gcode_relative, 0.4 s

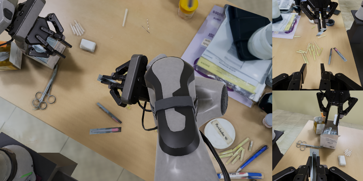R 380 134 234, -15 82 -54, 97 24 8, 12. L 395 286 247, 2 -73 -68, -100 -5 2, 32. Camera 240 -39 1095, 18 10 -98, 48 -87 0

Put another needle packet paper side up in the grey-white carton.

T1 G91 G1 X27.0 Y-6.7 Z36.4 A10.8 B3.9 C-2.4 S0.0
T2 G91 G1 X15.3 Y-23.0 Z17.8 A-11.6 B-0.4 C0.4 S32.3
